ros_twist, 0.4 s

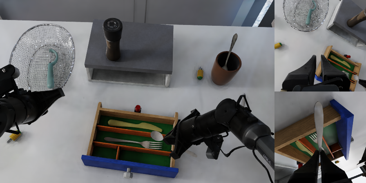R 277 -95 99, 0 55 -84, -86 43 28, 4. L 304 226 246, 54 -10 -84, 33 -89 32, 11. Camera 5 7 861, 49 -1 -87, 2 -100 3

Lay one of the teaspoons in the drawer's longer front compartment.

right_twist: {linear: {x: -0.037, y: 0.088, z: 0.019}, angular: {x: 0.04, y: 0.05, z: 0.40}}
right_gripper: {position: 0.000}
left_twist: {linear: {x: 0.000, y: 0.000, z: 0.000}, angular: {x: 0.00, y: 0.00, z: 0.00}}
left_gripper: {position: 0.011}
